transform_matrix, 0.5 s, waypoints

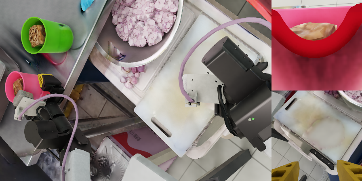R 260 -54 250, 20 60 -78, 94 -34 -2, 47. L 452 471 251, 89 44 -11, 44 -90 -1, 77. Camera 212 -288 960, 14 52 -85, -31 -79 -53
right matrix: 0.277 0.940 0.198 0.260 0.728 -0.340 0.596 -0.054 0.628 -0.021 -0.778 0.250; gripper: 0.047
left matrix: 0.106 0.445 0.889 0.452 0.037 -0.895 0.444 0.471 0.994 -0.014 -0.112 0.251; gripper: 0.077

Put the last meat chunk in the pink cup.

right matrix: 0.282 0.940 0.193 0.261 0.729 -0.341 0.594 -0.053 0.624 -0.027 -0.781 0.247; gripper: 0.048
left matrix: 0.024 0.499 0.866 0.461 -0.002 -0.866 0.499 0.494 1.000 -0.014 -0.019 0.247; gripper: 0.036
